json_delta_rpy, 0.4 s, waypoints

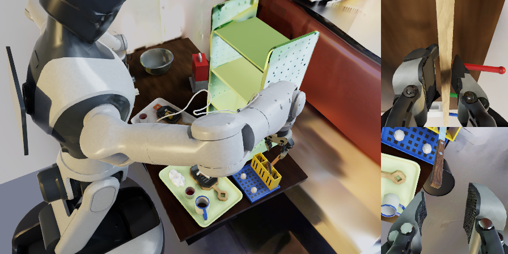R 496 -356 258, 12 -6 -99, 49 -86 11, 39. L 201 478 61, 0 14 -99, -100 5 1, 10. Camera -40 -735 1077, 31 57 -76, 88 -47 0

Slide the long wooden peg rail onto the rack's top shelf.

{"left": {"position": {"x": 3.3, "y": 0.6, "z": 12.7}, "rotation": {"roll": 0.2, "pitch": -0.6, "yaw": -0.1}, "grip": 0.00}}
